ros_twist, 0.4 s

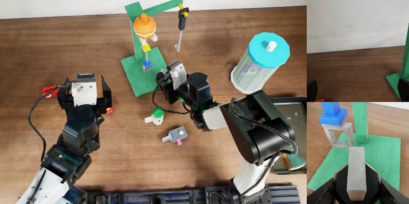R 402 -37 81, 71 59 -39, 61 -79 -9, 44. L 309 183 273, 97 13 -19, 10 -98 -16, 87. Camera -1 5 890, 36 0 -93, -4 -100 -1

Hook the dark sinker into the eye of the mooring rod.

right_twist: {linear: {x: 0.010, y: 0.026, z: -0.027}, angular: {x: -0.04, y: -0.07, z: 0.04}}
right_gripper: {position: 0.000}
left_twist: {linear: {x: 0.000, y: 0.000, z: 0.000}, angular: {x: 0.00, y: 0.00, z: 0.00}}
left_gripper: {position: 0.088}
